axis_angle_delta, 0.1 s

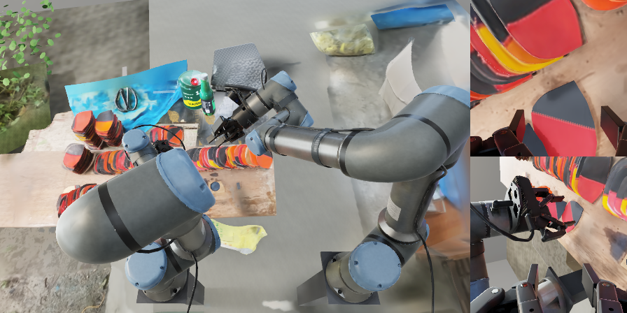R 399 139 227, -35 77 -54, 23 -49 -84, 45. L 341 362 35, 5 0 -100, -50 -86 -3, 74. Camera -137 44 1011, 52 3 -86, 1 -100 -3

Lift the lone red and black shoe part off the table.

right position: 0.0 0.0 0.0; rotation: 0.73 -0.26 -0.64 0.1; gripper: 3.2
left position: 0.0 0.0 -0.8; rotation: -0.31 0.63 0.71 0.9; gripper: 7.4
